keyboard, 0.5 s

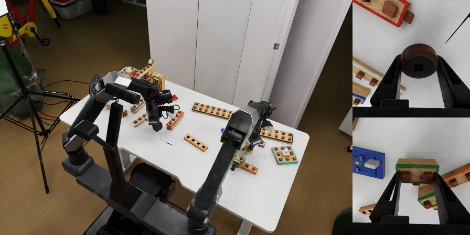R 329 965 832, 4 99 13, 37 11 -92, 45. L -97 989 972, 12 99 7, -5 8 -100, 51. Camera 1042, 0 69 72, 100 0 0

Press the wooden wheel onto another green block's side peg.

R> a69 r20 w17 i4 e5 j11 x45 L> d52 r35 s36 i5 e1 l13 x41
